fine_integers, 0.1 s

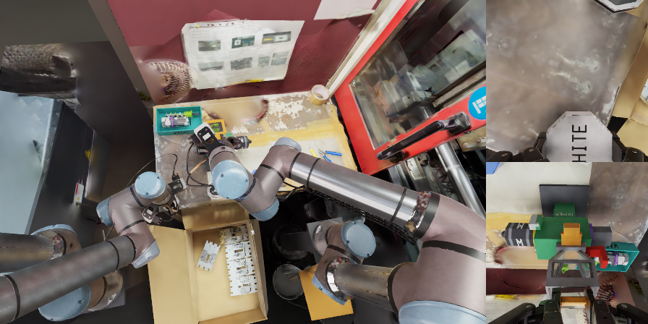R 392 -28 282, 69 1 -73, -2 100 0, 29. L 260 185 10, 0 1 -100, -94 -34 -1, 69. Camera 63 10 982, 32 -15 -94, -17 -98 10
39236,-2836,28212,-250,23826,96,2927,25984,18547,974,-25623,18024,22,6864

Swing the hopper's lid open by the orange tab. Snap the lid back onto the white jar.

41277,-3025,32294,-261,26163,100,0,25983,18549,974,-25606,18027,40,2830
